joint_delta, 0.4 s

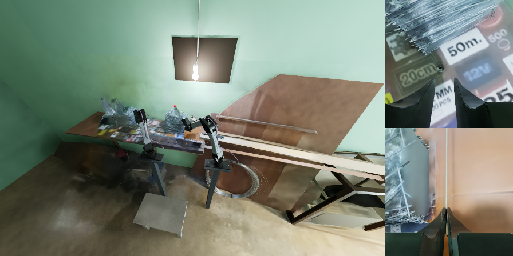R joints 50 115 73 -1 36 50, 387 22 72, 83 6 -56, -13 -95 -30, 2. L joints 32 124 71 24 -23 -11, 438 652 51, 48 76 -43, 84 -54 -1, 25. Camera -632 -168 934, 77 11 -63, 14 -99 0

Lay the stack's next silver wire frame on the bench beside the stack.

R504503493502515503498 L500500500500500500501
